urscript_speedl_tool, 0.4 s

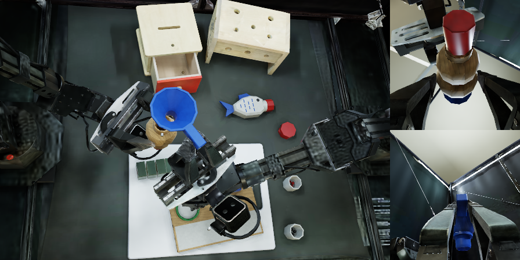R 80 461 145, -13 -97 19, 77 2 64, 14. L 34 554 192, 72 -53 -44, 52 1 85, 52. Camera 863, 16 93 33, 99 -17 0

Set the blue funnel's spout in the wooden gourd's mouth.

speedl(in_tool([0.001, -0.003, -0.002, 0.00, 0.00, 0.00]), a=5) # right
rq_move(254) # right
speedl(in_tool([0.000, 0.000, 0.000, 0.00, 0.00, 0.00]), a=5) # left
rq_move(93) # left
